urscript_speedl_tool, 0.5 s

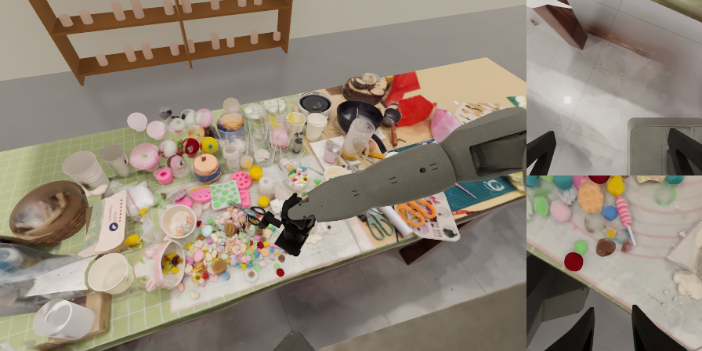R 102 758 295, 3 100 -3, 54 1 84, 29. L -341 840 -101, -28 90 32, 76 0 65, 89. Base. Head -40 54. Camera 861, 2 80 60, 100 -2 0

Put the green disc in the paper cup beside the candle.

speedl(in_tool([0.013, -0.037, 0.084, 0.00, -0.11, 0.02]), a=5) # right
rq_move(172) # right
speedl(in_tool([0.000, 0.000, 0.000, 0.00, 0.00, 0.00]), a=5) # left
rq_move(3) # left
set_base([0.000, 0.000, 0.000])
set_head([0.00, 0.00])
